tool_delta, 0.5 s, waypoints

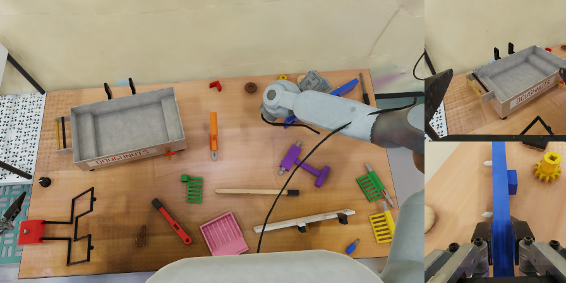R 356 925 522, 60 71 36, 52 0 -86, 16. L -429 647 173, 33 24 91, 94 2 -34, 101. Camera 965, 0 92 38, 100 0 0

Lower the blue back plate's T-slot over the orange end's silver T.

R575524448521501480484
